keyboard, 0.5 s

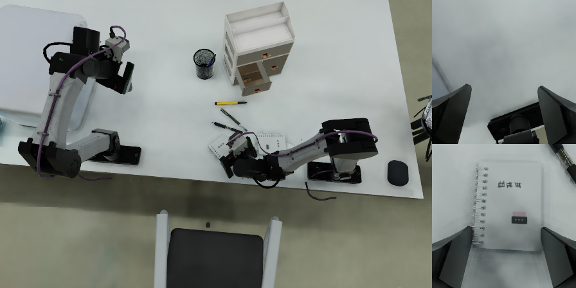R 75 1016 324, -57 55 61, 75 3 66, 86. L -317 817 528, 28 83 49, 87 0 -49, 86. Camera 1036, 2 94 35, 100 -2 0

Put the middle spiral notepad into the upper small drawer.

R> a1 r1
